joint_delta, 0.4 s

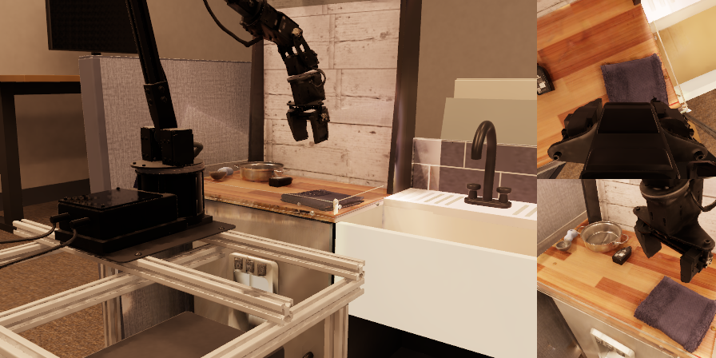R joints -14 -12 40 -3 48 13, 249 -76 113, 23 -13 -96, -41 -91 3, 51. Camera -516 -560 203, 79 59 -18, 60 -80 0

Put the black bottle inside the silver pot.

R654609488532395469490
